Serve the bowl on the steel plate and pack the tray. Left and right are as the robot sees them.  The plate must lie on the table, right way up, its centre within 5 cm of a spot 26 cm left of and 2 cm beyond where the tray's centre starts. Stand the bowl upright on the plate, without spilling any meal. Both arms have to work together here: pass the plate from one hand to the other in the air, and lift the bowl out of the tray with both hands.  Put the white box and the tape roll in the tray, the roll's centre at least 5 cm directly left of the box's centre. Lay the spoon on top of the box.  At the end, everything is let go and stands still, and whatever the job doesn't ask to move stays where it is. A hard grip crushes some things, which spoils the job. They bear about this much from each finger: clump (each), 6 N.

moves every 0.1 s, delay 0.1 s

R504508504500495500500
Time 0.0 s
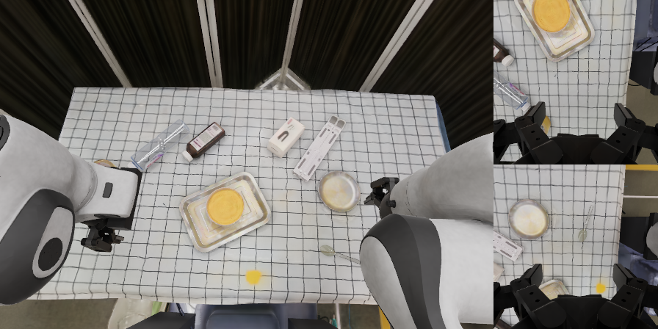C569 R564640271502600499499499400085e559554154 L439639276499600499495499400085e434555158

R508516509501491501500
R513529515501484501490
R519540519500480501490
R517538515499483500491
R517541516499481500493
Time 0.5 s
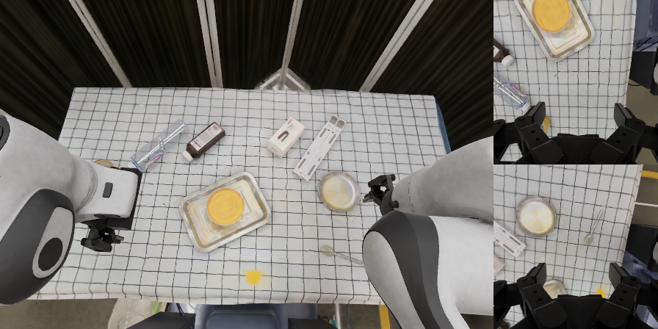C569 R567644275501600502512502401075e560553157 L439639276499600499495499400085e434555158

R516542518499479500494
R513534515500482500494
R514537516499481500494
R516540517500480500494
R514534514500483500494
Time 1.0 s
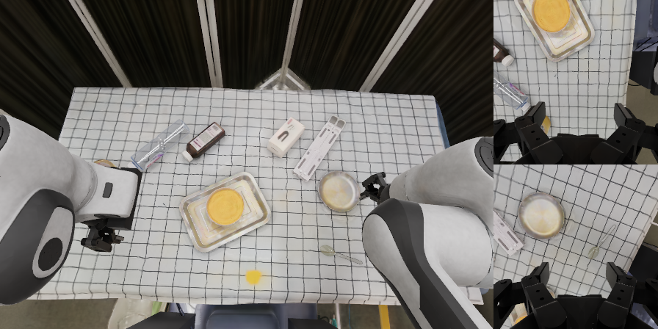C569 R572656281499600503533503406066e563549169 L439639276499600499495499400085e434555158

R516538515500482500493
R517540517500479500494
R514533514500482500494
R515537516499481500494
R516539519499480500494
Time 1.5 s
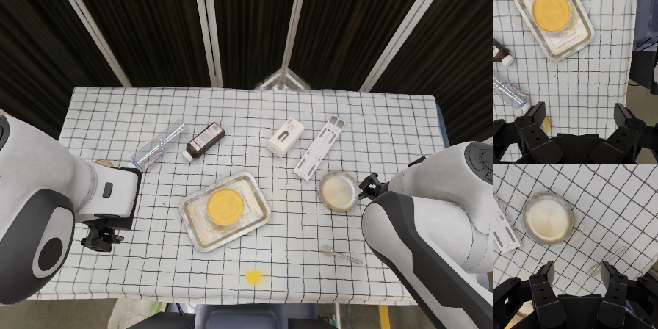C569 R578668286498600504553505416056e565547181 L439639276499600499495499400085e434555158

R513532518500483500494
R515536521500482501493
R516539523500481501494
R513532519500484501494
R516536521499483500494
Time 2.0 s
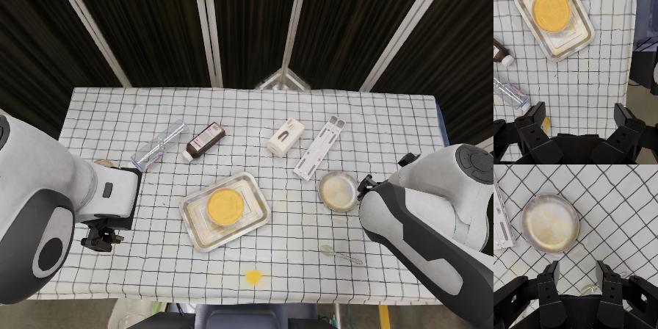C569 R583678291496600506571507430045e566547195 L439639276499600499495499400085e434555158

R517539523499481500494
R514533520500484501494
R516534520500484500493
R516532519500485500494
R515529518500485500494
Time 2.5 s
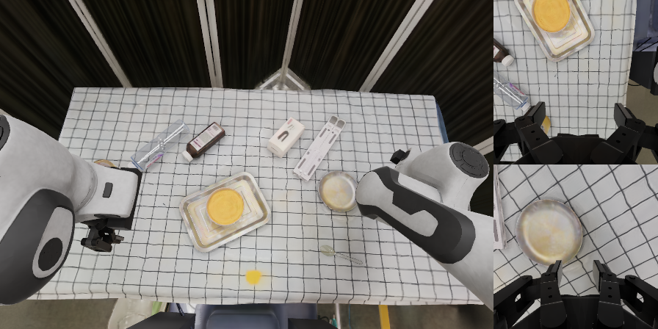C569 R587689297494600505584508446035e565550211 L439639276499600499495499400085e434555158

R514525515500488500500
R514522513500490500495
R512519511500491500495
R509517510500492500500
R507515509500494500500
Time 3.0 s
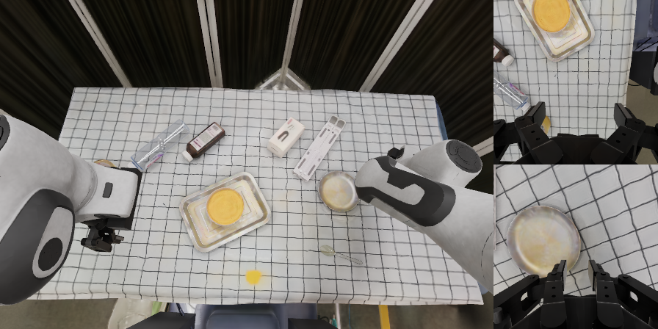C569 R592696301493600505590509458027e564553221 L439639276499600499495499400085e434555158

R506514509500494500500
R506514508500494500500
R506514508500494501500
R505513507500496501500
R504511506
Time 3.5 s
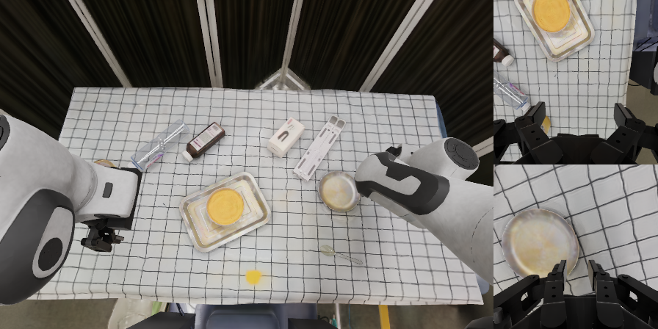C569 R593698303492600504593509465027e565555225 L439639276499600499495499400085e434555158

R503509504
R502508503
R501507503
R501506502
R502506502
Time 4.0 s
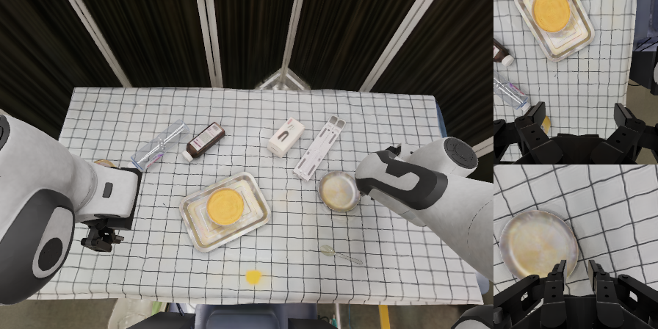C569 R594700303492600504593509466027e565556227 L439639276499600499495499400085e434555158

R502505502
R502503501
hold
hold
R499498500
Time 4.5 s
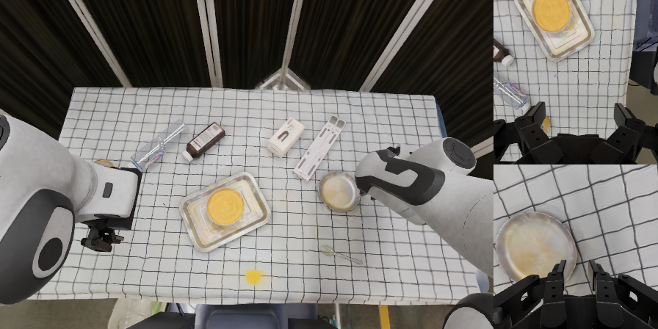C569 R595701304492600504594509466027e565557229 L439639276499600499495499400085e434555158

R499498500
R499498500
R499498499
R499498499
R499498499
R499498499
R499498499
R498508501
R497516502
R497518502
R499523501
R501524500
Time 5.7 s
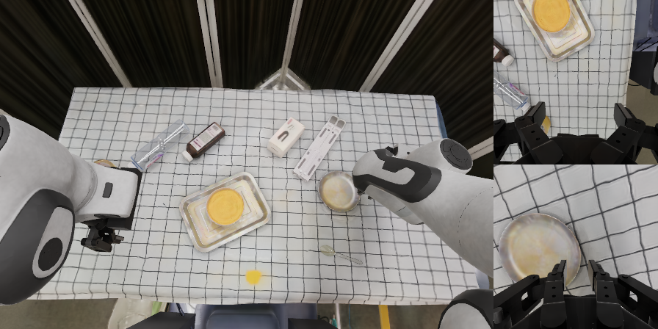C569 R593703305491599505593510466027e565558230 L439639276499600499495499400085e434555158

R502523501
R503519502
R503516503
R503515504
R502515504
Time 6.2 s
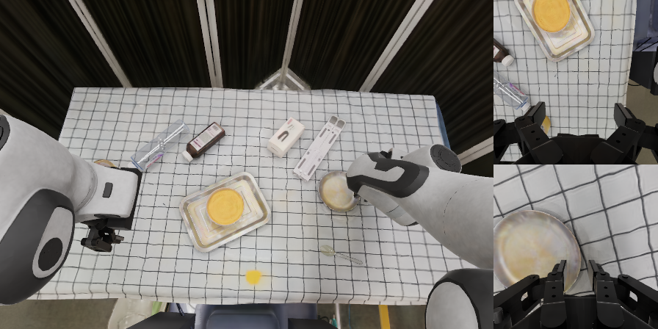C569 R592709304491600504593510466027e565560234 L439639276499600499495499400085e434555158

R502516503
R502516503
R503513503
R503510503
R503508503
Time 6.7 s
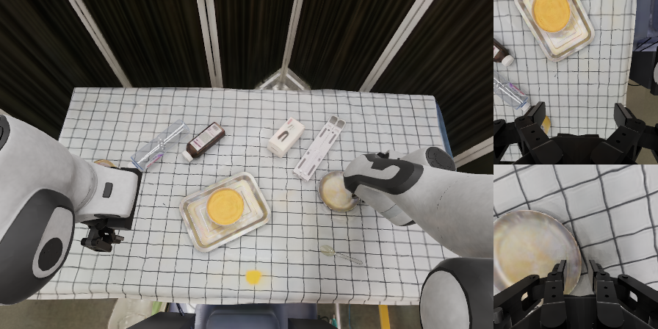C569 R592712304491600504593510466027e565562236 L439639276499600499495499400085e434555158

R503506503
R503506503
R502505502
R502505501
R501503501
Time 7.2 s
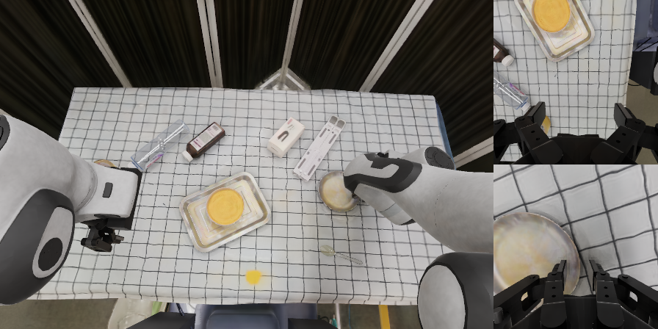C569 R593713305492600504594509466027e566563237 L439639276499600499495499400085e434555158

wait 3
R499498499
R499498499
R499498499
R499498499
R499498499
R499498499
R499498499501500500472
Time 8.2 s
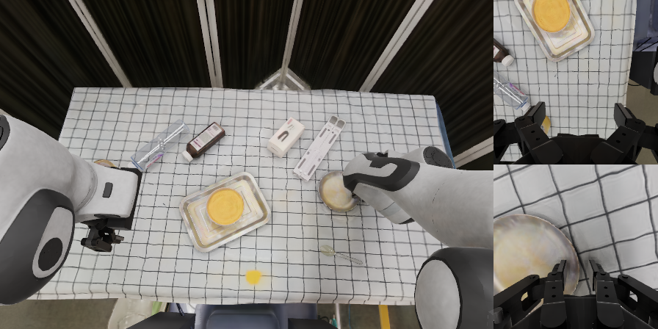C569 R593714305492600504594509466027e566564238 L439639276499600499495499400085e434555158

R499498499501500500472
R499498499500500500473
R500499497500500500487
R500502494499500500490
R500503494499500500490
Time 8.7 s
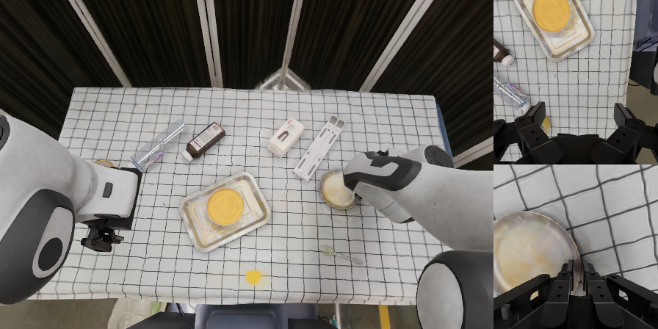C569 R593713307492600505594509466009e566563238 L439639276499600499495499400085e434555158

R500503494499500500490
R500503494
R500503494
R500503494
R500503494
R500495494501500506490 L498503502499497499500
R500487495503500511490 L495506503497494498500
R501476495506499518490 L492510506495489496495
R502465497507499523491 L489515509493485494495
R502457500509499526491 L488518512492482492493
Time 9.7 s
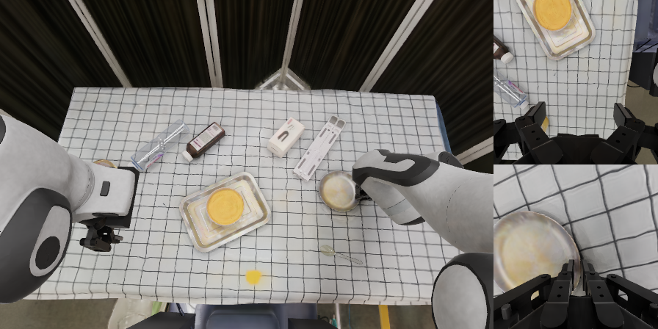C569 R593712304482598508592520466008e570562236 L438639277500600498499498400082e434554159

R502453504510500527492 L488520515491481491500
R499454508511500527493 L488520517491480491494
R496458509511500526494 L488520518490480491500
R490463510510499524495 L489519518490480491494
R485467510509498523500 L489519518491480492500
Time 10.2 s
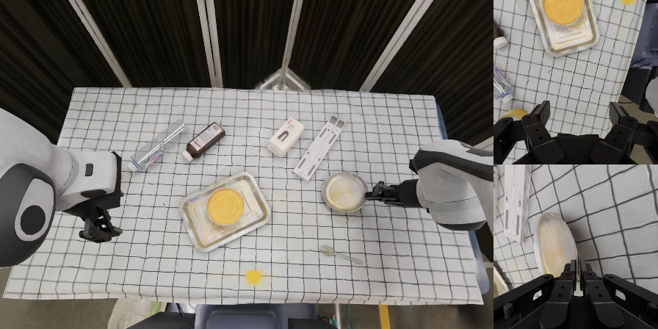C569 R593699302451585520580553470004e577558227 L433645279510599491520489403073e434551169

R472473509506497516496 L490518517491482492494
R461478509504496510496 L491516516492483493500
R456482508502496505496 L492514515493485493500
R449484505501496503496 L493513514494486494500
R447485501501496502496 L493512513494486494500
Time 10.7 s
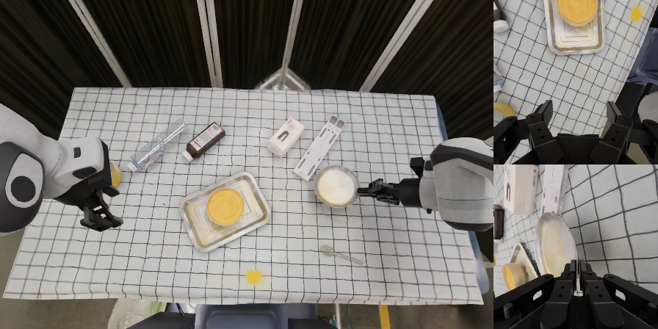C569 R583693304437574523570567477004e578557225 L429650283520597486536479409067e433548180

R448487499500497500496 L493512512494486494500
R461489499 L494510510495489495500
R462490499500499499496 L494511510494489495494
R460490500500499500496 L494511511494489495494
R455490500 L494512512494487495495
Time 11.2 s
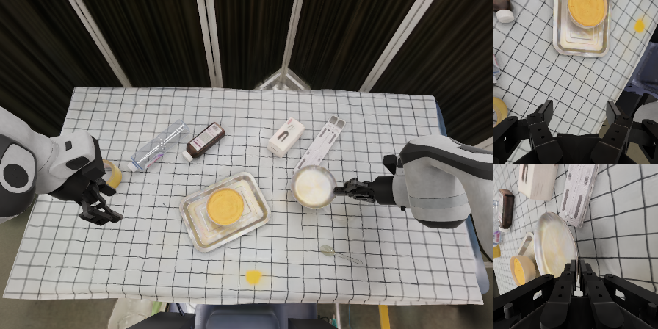C569 R566692304435573520571568481004e573555223 L426653286526595484546473415064e433547186

R463491501500499500496 L495510510494489495500
R461491500 L494511510494489495500
R459490501499499499496 L494511510494489495500
R455490501499499500496 L493512511494488494500
R462490501 L495510509494490495500
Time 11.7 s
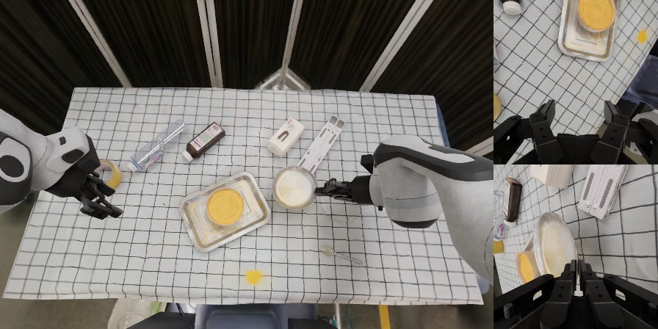C569 R552691303433573518571569484004e569554223 L424656288532593483554467422061e431547192

R460490501499499500496 L494510509494489495494
R459490501 L494510510494489494494
R454490501499499500496 L494511510493487494495
R462490501 L494509509494490494500
R460490501499499499496 L494510508493490494500
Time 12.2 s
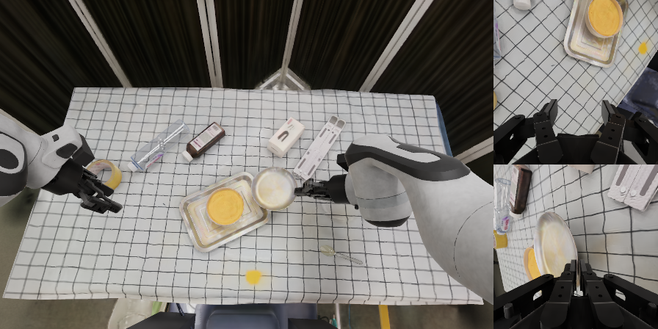C569 R537691303432572515571569487004e565554223 L421659290538591484561462430055e430547198

R458490502 L494510509493489494500
R453490502499499500496 L493511510493488494500
R461490501 L495509509494490495500
R459490501 L494510509494490494494
R458490503499500501496 L494510509494489494494
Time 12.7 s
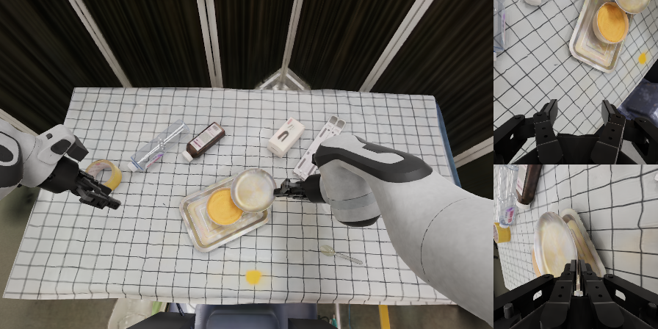C569 R522691302432572512572569490004e561554223 L419662292543589484566456439055e429547204

R453490504499499501496 L493510509493488493495
R460491505 L494509508494490494500
R457491507 L494510509494489494500
R455492509500500501496 L494510510493489494500
R449493509500499501496 L494511510493488494500
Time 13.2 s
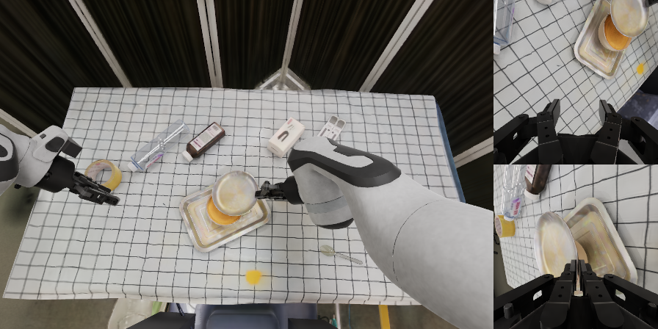C569 R509690300432572510572569492004e557554223 L416665294549586485570451449049e427548209

R457494510 L494509509494490495500
R454496510498499501496 L494510509494490494494
R452497511 L494510509494489494494
R447498511498500502496 L493511510493488493494
R455499511 L494509508494490494500
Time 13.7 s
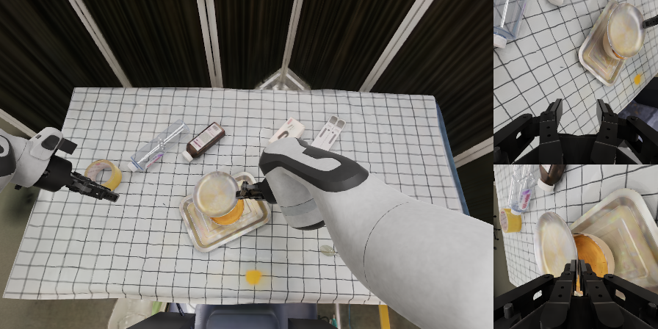C569 R494688300432572508572569495004e553554223 L414668296554583487573445459043e426549214

R452499511498499502496 L493510509494490494500
R451499511 L493510510494489494500
R446498511498499502496 L492511511493488494500
R453498511 L494509509494490494500
R451498510499500502496 L493510509494490494494
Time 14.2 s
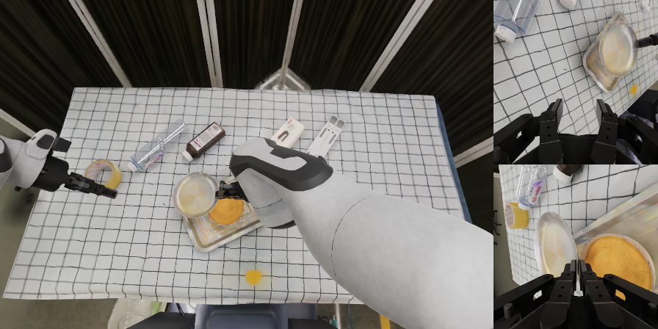C569 R480688300431572506572569498004e550557227 L412671298559580489575441471043e424551218

R449498510499500502496 L493510510494489494494
R447498510499500502496 L493510510494488494495
R453498510 L494509509495490494500
R456498510498500501496 L493510509495490494500
R461498511 L494509509495491494500
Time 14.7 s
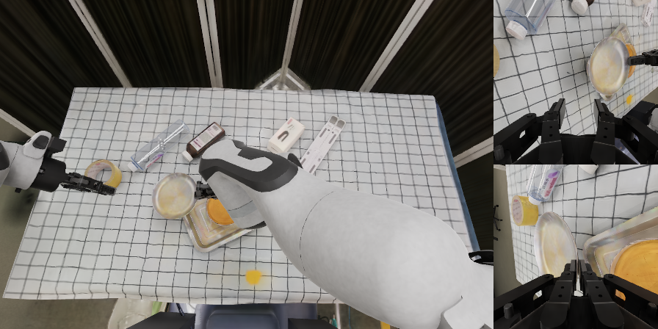C569 R465688299430572504572570501004e546559230 L409674300564577493575436481037e422553223

R465498511 L494509509495491494500
R469499510498500501496 L494508508495492494500
R472499509 L495507508495493495500
R476499509 L496506507496494496500
R478499509 L496506507496493496495
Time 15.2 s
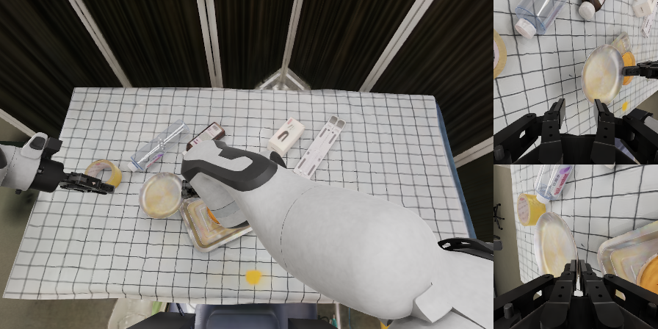C569 R457688300429571503571571501004e543562233 L408676301567574495574433489037e421554226

R479499509 L496506507496493495495
R479499508499500500496 L496506507496493495500
R479498508 L495507507496493495500
R481498508 L496506507497494496500
R484498508 L497505506497495496500
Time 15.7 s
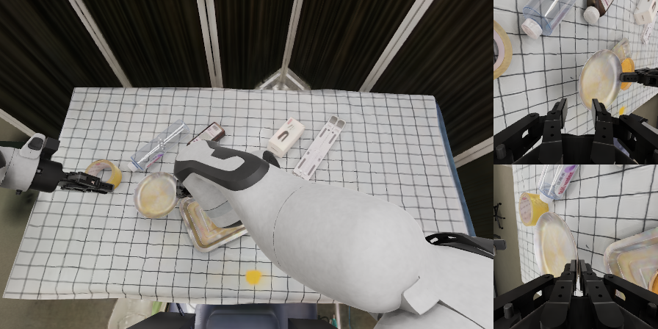C569 R453688300429571503571571501004e542563234 L406677302568573497573432495032e420555228

R486499508 L498503505498497497500
R488499508 L499502505498497497500
R488499508 L499502505498497497500
R489499507 L499502504498497497500
R492500505 L499503503498498497500
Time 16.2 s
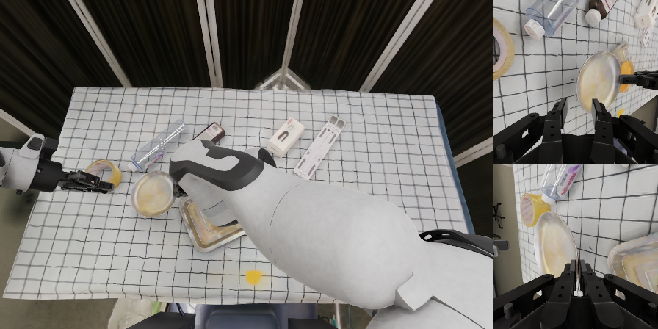C569 R451687301429571502571571501004e541563235 L406678303569572498572431498032e419556229

R497501503 L499503502
L499502502
R503500500
R503499500
R502498499 L501498500
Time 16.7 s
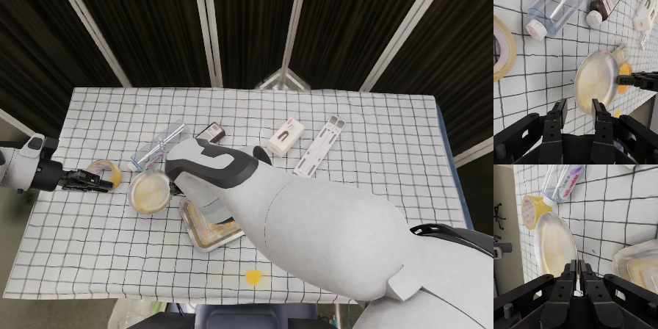C569 R449688302429571502571571500004e540565236 L406679304571570498570429500032e418557231

R502498498 L501498499
R501498498 L501498499
R501498498 L501498499
R501498498 L501498499
R501498498 L501498499
R501498498 L501498499
R501498499 L501510501500500496500
R501498499 L500521503499500491500
R501498499 L499522503499501491500
R501498498 L503527503499502494500
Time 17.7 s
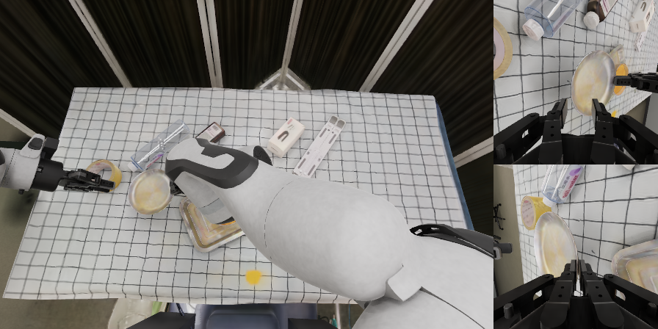C569 R449688303429571503571571500004e540565236 L407679304574567498567426502032e418558232

R501499498 L508528504500502497500
R501499498 L514524505501503498500
R502500497 L513518505502503499500
R502500497 L511516504503502501500
R501500498 L508515503503502502500
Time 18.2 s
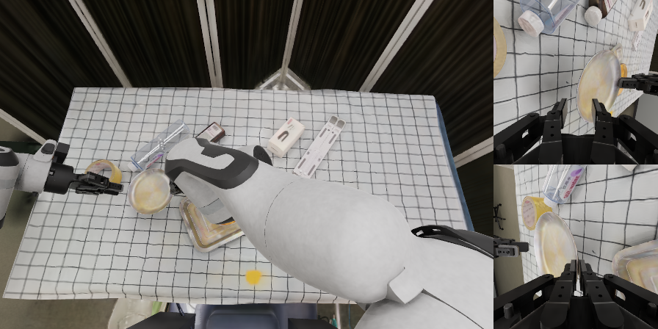C569 R449688303429571503571571500004e540564236 L410686304578563496563423504032e416562238

L508516502503502502500
L509517500503502502500
L510518499502502502500
L510518499502502502500
L510517499502502502500
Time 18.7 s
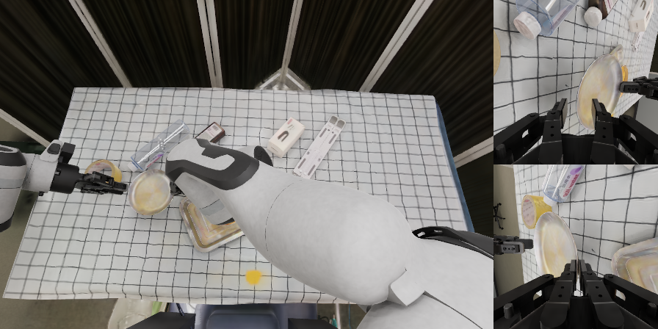C569 R450687302429571502571571500004e540564235 L412687305577563497563423504032e416562239

L507515500503502502500
L505513499503502502500
L503512499503502502500
L503511499502502502500
L503511499502502502500
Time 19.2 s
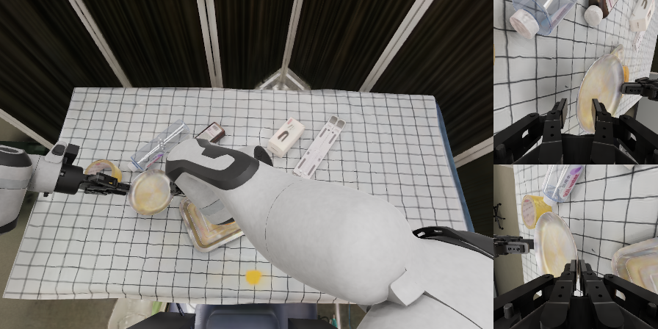C569 R450687302429571502571571500004e540564235 L414689305578563497563423503032e416563239

L503511499502502502500
L503510499
L503507500
L501504500
hold
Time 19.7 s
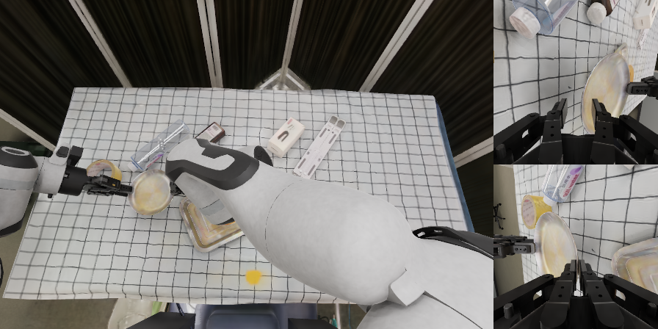C569 R450687302429571502571571500004e540564235 L414692304576564496564424501032e417563240

hold
L499498501
L499498501
L499498501
L499498501
L499498501
L499498500
L499498500
L499498500
L499498500500500500468
L499498500500500500468
L499498500500500500471
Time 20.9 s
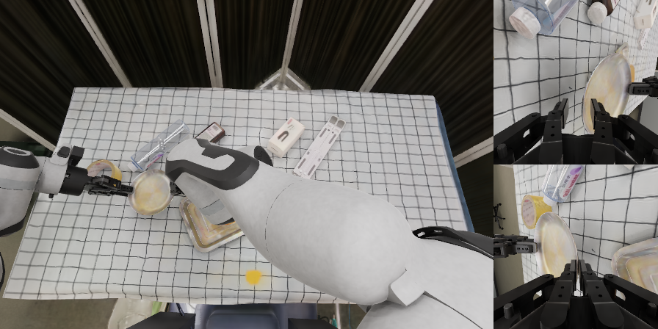C569 R450687302429571502571571500004e540564235 L415692304576565496565424501022e417563240

L499498500500500499485
L497500500
L497500500
L497500500
L497500500
L497500500
L497500500
L497500500
L497500500
L498500500
R501501500500500500523 L498500500
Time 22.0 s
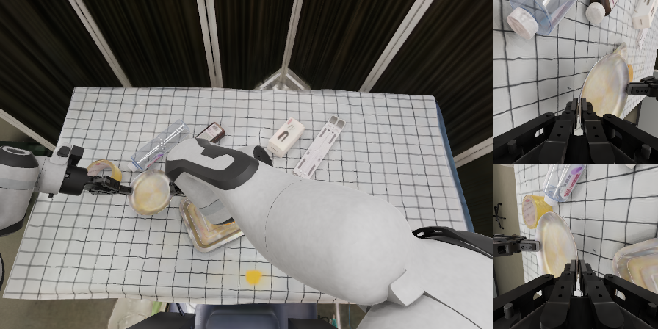C569 R449687302429570502571571500004e540564235 L415691304577564496564423501004e417563240

R502502500500500500523
R502502500500500500523
R501502500500499500512
R500502498 L506501499
R499502497 L509502499
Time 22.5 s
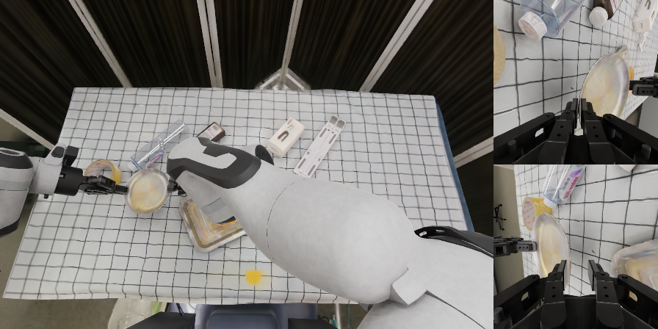C569 R450687303429570503570571500027e540564236 L412691305577564498564423502004e416563240

R498502497 L509502499
R498502497 L509502499
R499502497 L506502498
R499502498 L504501498
R499502499 L501501498
